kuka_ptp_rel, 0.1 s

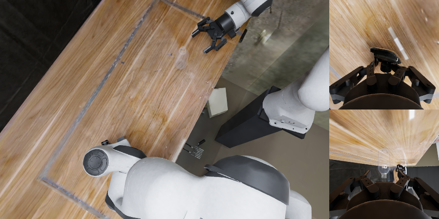R joints -19 18 -16 -143 82 104 -25, 442 -310 115, 49 79 -37, -85 52 0, 85. L joints 4 23 -1 -135 -14 164 95, 532 276 33, 11 -7 -99, -81 57 -13, 47. Camera 324 231 940, 13 -24 -96, -88 -47 0

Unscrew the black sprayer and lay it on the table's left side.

R: PTP_REL {A1 -0.09, A2 -0.03, A3 0.05, A4 0.03, A5 -0.07, A6 0.00, A7 0.05}
R: GRIP(84.5)
L: GRIP(36.2)
